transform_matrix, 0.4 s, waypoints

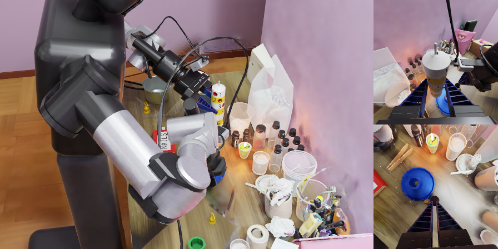R 310 -101 85, 29 30 -91, 71 -70 -1, 10. L 349 33 234, 71 -61 -36, -65 -76 2, 40. Camera 104 -983 1110, 11 73 -67, 99 -14 0
right matrix: 0.639 0.715 0.286 0.310 0.647 -0.700 0.303 -0.101 0.416 -0.008 -0.909 0.085; gripper: 0.010
left matrix: 0.284 -0.646 0.709 0.349 -0.215 -0.763 -0.609 0.033 0.934 0.021 -0.356 0.234; gripper: 0.040

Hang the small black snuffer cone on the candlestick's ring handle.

right matrix: 0.644 0.706 0.295 0.306 0.643 -0.708 0.291 -0.100 0.414 0.002 -0.910 0.084; gripper: 0.000
left matrix: 0.292 -0.644 0.707 0.349 -0.211 -0.764 -0.610 0.033 0.933 0.029 -0.359 0.234; gripper: 0.000
